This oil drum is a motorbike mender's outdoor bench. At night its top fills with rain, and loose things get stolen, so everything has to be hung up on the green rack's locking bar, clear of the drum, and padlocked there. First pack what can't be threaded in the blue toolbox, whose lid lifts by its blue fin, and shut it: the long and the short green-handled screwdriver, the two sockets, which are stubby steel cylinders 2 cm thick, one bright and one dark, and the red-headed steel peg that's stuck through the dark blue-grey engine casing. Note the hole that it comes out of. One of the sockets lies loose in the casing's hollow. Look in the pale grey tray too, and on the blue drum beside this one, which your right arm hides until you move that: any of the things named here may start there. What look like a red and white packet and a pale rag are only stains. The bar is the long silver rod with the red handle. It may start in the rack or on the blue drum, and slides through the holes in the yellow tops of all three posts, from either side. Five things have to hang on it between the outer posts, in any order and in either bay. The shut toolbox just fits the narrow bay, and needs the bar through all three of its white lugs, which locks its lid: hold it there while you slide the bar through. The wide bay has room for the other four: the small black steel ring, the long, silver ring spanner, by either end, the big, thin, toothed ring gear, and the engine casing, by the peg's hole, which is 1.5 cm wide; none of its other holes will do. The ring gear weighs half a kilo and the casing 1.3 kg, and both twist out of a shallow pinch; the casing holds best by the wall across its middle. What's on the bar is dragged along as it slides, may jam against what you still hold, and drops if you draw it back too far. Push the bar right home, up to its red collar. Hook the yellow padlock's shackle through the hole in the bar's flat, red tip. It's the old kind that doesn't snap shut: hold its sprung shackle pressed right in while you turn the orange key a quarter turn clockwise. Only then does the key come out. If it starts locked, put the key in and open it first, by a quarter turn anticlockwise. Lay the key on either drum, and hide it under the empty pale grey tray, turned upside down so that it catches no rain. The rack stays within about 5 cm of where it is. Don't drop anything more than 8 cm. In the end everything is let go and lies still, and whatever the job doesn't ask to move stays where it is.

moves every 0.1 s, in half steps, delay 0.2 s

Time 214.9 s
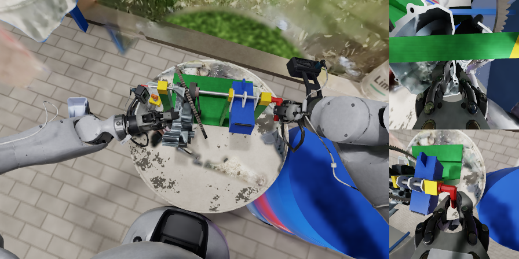C574 R556646307480588543597523499015e604608212 L489660308598498521498400497007e373615260

L504500492
L504500494
L504500492
L504500492
L504500492
L504500492
L504500492
L504500494
R498500501500500500518 L504500494500502500540
R498500501500500500518 L504500494500502500540
R498500501500500500514 L501502497498502501534
L501502497498502501515
hold
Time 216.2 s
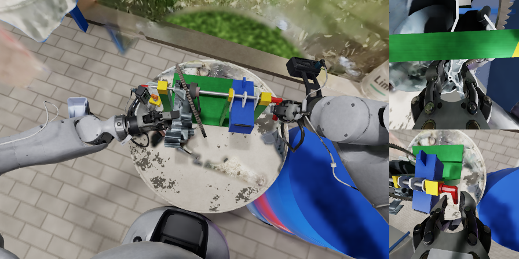C574 R556646307480588544597523499031e604608212 L489660308598498520498400498045e373615260

hold
hold
hold
R506474487 L481498494
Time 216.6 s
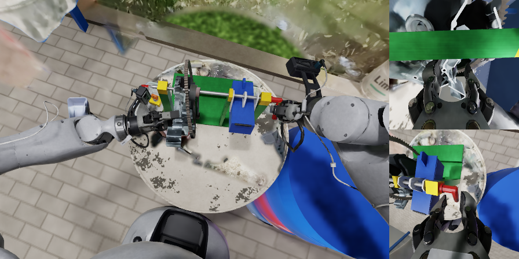C574 R556646307480588544597523499031e604607211 L489660307598498519499400498049e373615259

R512448473 L460498488
R518430471 L449500485
R513456483 L449496479
R507484496 L453492471
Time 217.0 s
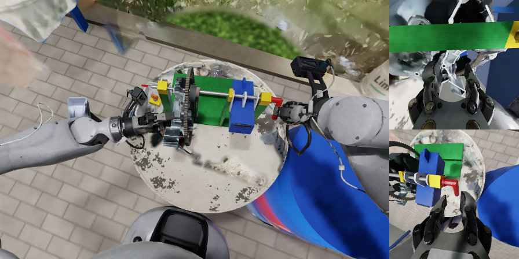C574 R558638303480588543597523499031e605605210 L483659305598498519498400498050e370613257

Re504480492 L460492475
Re503476491 L477498487
R506498500 L481496487
L481494485
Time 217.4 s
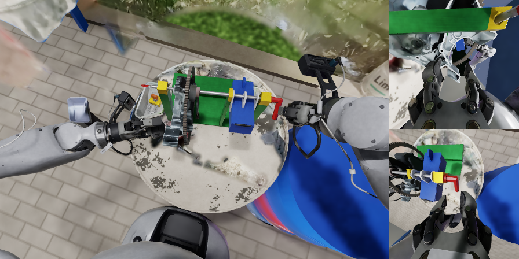C574 R558636302480588543597523499031e606602208 L476657301598498519498400498050e365610251

L481494485
L484496488
Re502484493 L486496490
Re502482493 L487498492
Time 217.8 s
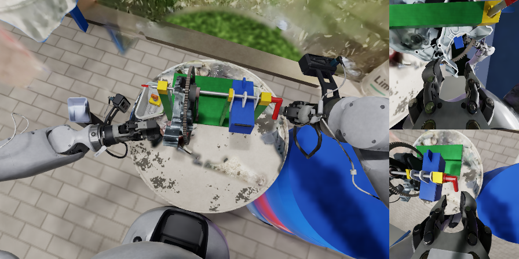C574 R558636302480588543597523499031e606600207 L473656298598498519498400498050e363608248

R504498499 L487498492
L486498490
L489498493
L494502496
